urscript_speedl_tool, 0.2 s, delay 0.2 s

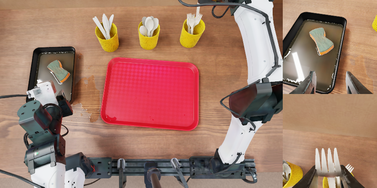R 203 503 520, -17 66 73, 98 8 16, 25. L -297 624 191, -22 54 81, 96 0 26, 37. Camera 790, -1 96 29, 100 1 0

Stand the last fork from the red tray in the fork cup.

speedl(in_tool([-0.068, 0.010, 0.055, 0.02, 0.05, -0.01]), a=5) # right
rq_move(255) # right
speedl(in_tool([0.000, 0.000, 0.000, 0.00, 0.00, 0.00]), a=5) # left
rq_move(158) # left
